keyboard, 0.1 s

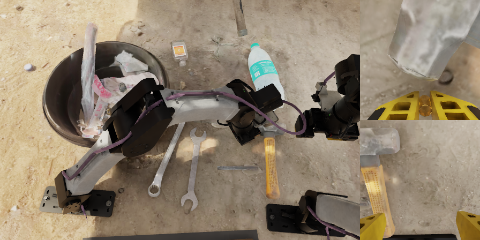R 355 604 282, 0 100 7, 100 1 -8, 68. L 197 717 339, 27 96 12, 39 1 -92, 10. Camera 734, 0 88 48, 100 1 0

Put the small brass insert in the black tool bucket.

L> a1 r3 x10
